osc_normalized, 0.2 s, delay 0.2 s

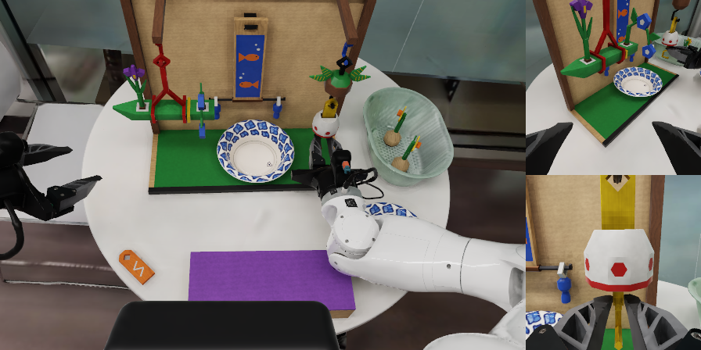R 541 -203 140, 100 0 -1, 0 -100 0, 8. L 401 232 254, 63 -61 -47, -69 -72 0, 68. Camera 3 -3 847, 53 -8 -84, -6 -100 6

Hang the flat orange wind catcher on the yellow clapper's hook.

[0.000, 0.000, 0.000, 0.000, 0.000, 0.000, 0.35, -0.052, -0.016, -0.090, 0.014, 0.164, 0.146, -0.78]
